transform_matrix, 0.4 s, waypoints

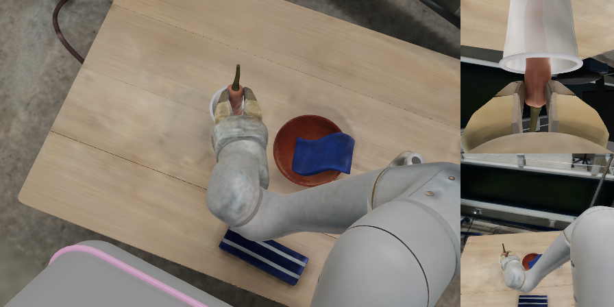R 549 161 149, 76 41 -50, -48 88 0, 24. Camera 149 -7 1310, 25 11 -96, 41 -91 0
matrix: -0.443 -0.480 0.758 0.549 -0.241 0.877 0.415 0.161 -0.864 0.001 -0.504 0.149; gripper: 0.024

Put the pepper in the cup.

matrix: -0.454 -0.480 0.751 0.548 -0.246 0.877 0.412 0.160 -0.856 0.002 -0.517 0.144; gripper: 0.000
